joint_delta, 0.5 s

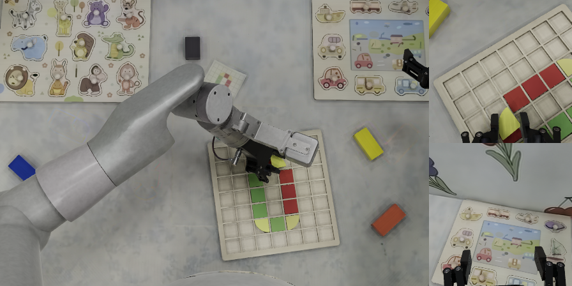R joints -5 12 25 -118 -14 53 54, 463 -322 202, 80 23 -55, 27 -96 -1, 71. L joints -35 17 62 -86 10 27 -69, 302 -89 44, -21 -55 -81, -94 34 1, 23. Camera 146 19 1019, 19 1 -98, 4 -100 0

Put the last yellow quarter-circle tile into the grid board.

L453463564587468443525496
